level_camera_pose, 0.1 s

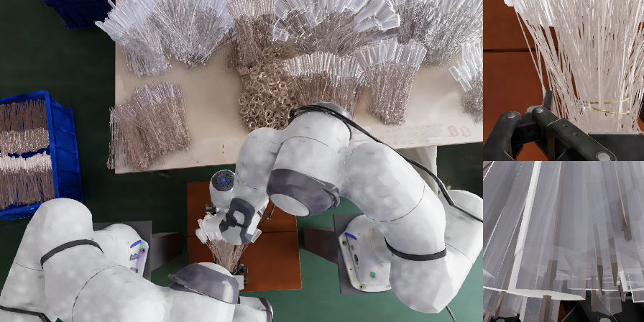R -62 1161 13, -3 96 -27, -100 -3 0, 44. L -52 1159 -148, -1 74 67, 100 0 1, 81. Camera 950, 0 98 19, 100 0 0
R485790253497596473400497500044 L487790213499574567600500501081

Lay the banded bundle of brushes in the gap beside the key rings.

R488774244501594467400499496045 L488775223500569572600500500043
